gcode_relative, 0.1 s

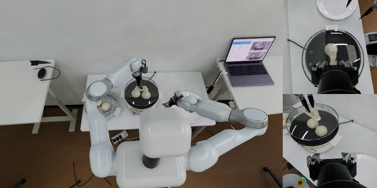R 485 -194 206, 47 32 -82, 57 -82 0, 83. L 608 0 246, -2 -18 -98, -99 11 0, 21. Camera -109 46 1375, 50 -3 -87, -6 -100 0

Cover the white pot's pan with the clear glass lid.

T1 G91 G1 X0.0 Y0.0 Z0.0 A0.0 B0.0 C0.0 S83.4
T2 G91 G1 X-0.6 Y-0.9 Z-7.2 A0.0 B0.0 C0.0 S0.0
